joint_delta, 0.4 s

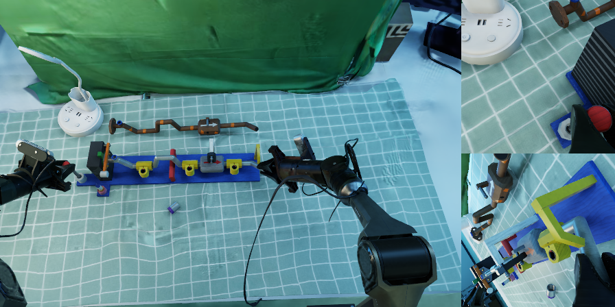R joints 4 103 -58 69 43 -5, 389 -143 91, 35 65 -67, -54 -45 -71, 14. L joints 30 97 -61 -59 49 98, 400 384 114, 62 -33 -71, -48 -88 0, 18. Camera 48 -27 902, 43 -3 -90, -3 -100 2

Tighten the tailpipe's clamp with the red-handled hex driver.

R491517472469531546486 L501506505493497513485
